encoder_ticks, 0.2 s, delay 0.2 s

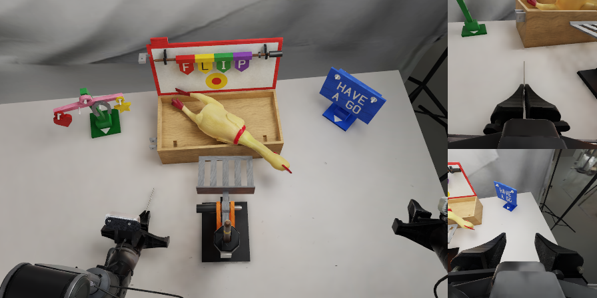R joints -14 43 -42 -1 44 0, 232 -359 282, 76 -20 -62, -26 -97 0, 52. L joints -14 114 -17 2 -56 -3, 334 210 24, 80 -23 -56, -25 -97 4, 2. Camera 94 30 899, 43 -4 -90, -9 -100 0
1889,2540,1565,2038,2547,2054,52,1883,3341,1849,2067,1409,2009,2

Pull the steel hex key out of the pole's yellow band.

1889,2540,1565,2038,2547,2054,53,1884,3347,1853,2065,1397,2002,21
